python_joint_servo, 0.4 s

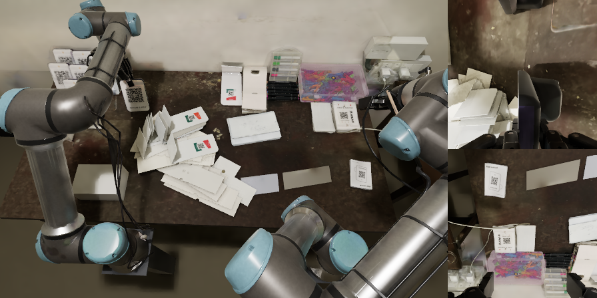R joints 45 -128 111 -95 -71 -41, 368 -421 423, 48 -3 -88, 1 100 -2, 87. L joints 91 -49 55 -73 -106 85, 658 426 170, -38 -27 -88, 90 9 -42, 25. Camera -107 -8 1055, 46 3 -89, 4 -100 -1
right.servo_j([0.786, -2.229, 1.932, -1.665, -1.245, -0.714])
right.gripper.move(0.087)
left.servo_j([1.580, -0.850, 0.958, -1.268, -1.847, 1.486])
left.gripper.move(0.025)

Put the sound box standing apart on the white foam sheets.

left.servo_j([1.290, -0.810, 0.854, -1.297, -1.926, 1.233])
left.gripper.move(0.000)
